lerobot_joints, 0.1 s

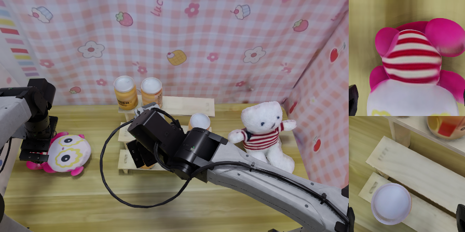R joints 57 93 83 -44 18 23, 273 29 213, 57 30 -76, 47 -88 1, 94. L joints 4 99 76 -67 -19 -89, 304 374 105, -3 32 -95, 100 5 -2, 98. Camera 1 -1 758, 54 -5 -84, -3 -100 4
{"right_j1.pos": 57.3, "right_j2.pos": 93.1, "right_j3.pos": 83.1, "right_j4.pos": -43.7, "right_j5.pos": 18.5, "right_j6.pos": 22.9, "right_grip.pos": 95, "left_j1.pos": 3.9, "left_j2.pos": 99.2, "left_j3.pos": 75.8, "left_j4.pos": -67.1, "left_j5.pos": -18.7, "left_j6.pos": -89.1, "left_grip.pos": 100}

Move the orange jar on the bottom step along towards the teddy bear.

{"right_j1.pos": 68.3, "right_j2.pos": 95.7, "right_j3.pos": 78.2, "right_j4.pos": -45.0, "right_j5.pos": 33.3, "right_j6.pos": 45.4, "right_grip.pos": 96, "left_j1.pos": 3.9, "left_j2.pos": 99.2, "left_j3.pos": 75.8, "left_j4.pos": -67.1, "left_j5.pos": -18.7, "left_j6.pos": -89.1, "left_grip.pos": 100}
